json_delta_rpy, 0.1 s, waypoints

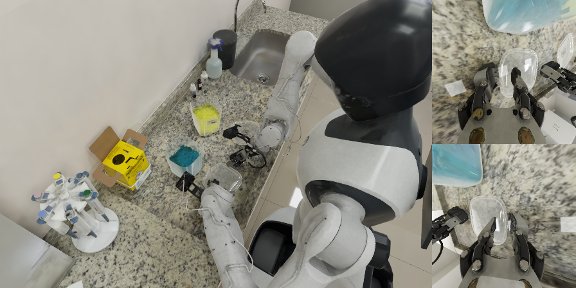R 374 -49 28, 57 31 -77, -17 -87 -47, 30. L 404 99 31, 42 -50 -76, -17 -87 47, 32. Camera 144 532 996, 27 -53 -80, -89 -46 0

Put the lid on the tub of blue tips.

{"right": {"position": {"x": 2.5, "y": 12.6, "z": -4.0}, "rotation": {"roll": -0.1, "pitch": -0.2, "yaw": -0.1}}, "left": {"position": {"x": -2.5, "y": -12.6, "z": -6.0}, "rotation": {"roll": 0.3, "pitch": 0.3, "yaw": 0.1}, "grip": 0.25}}
